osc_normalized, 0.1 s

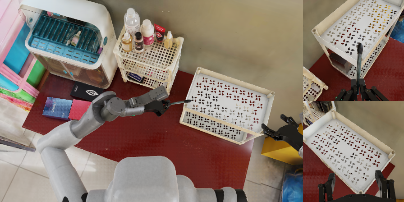R 257 -432 470, 73 32 -60, 39 -92 -1, 72. L 364 -72 379, 24 -78 -58, -95 -30 1, 6. Camera 64 -11 1344, 31 1 -95, -2 -100 -1

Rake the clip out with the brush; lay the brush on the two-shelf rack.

[0.000, 0.000, 0.000, 0.000, 0.000, 0.000, -1.00, 0.012, -0.173, -0.004, 0.004, 0.007, 0.021, 1.00]
